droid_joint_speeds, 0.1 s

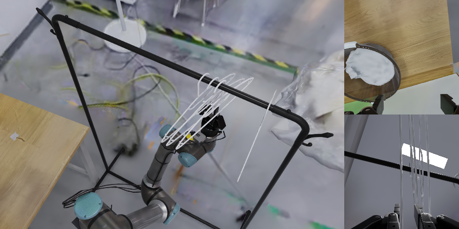R joints 174 -226 110 -154 -91 4, -185 -845 494, 1 -1 100, -100 3 1, 27. L joints 73 -125 111 -103 -81 -15, 379 356 436, 48 2 -88, -1 100 1, 87. Camera -566 -134 1671, 34 -42 -84, -76 -65 1

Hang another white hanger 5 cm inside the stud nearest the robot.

[-0.01, 0.01, -0.01, 0.01, 0.00, 0.02, 0.70, 0.00, 0.00, 0.00, 0.00, 0.00, 0.00, 0.00]
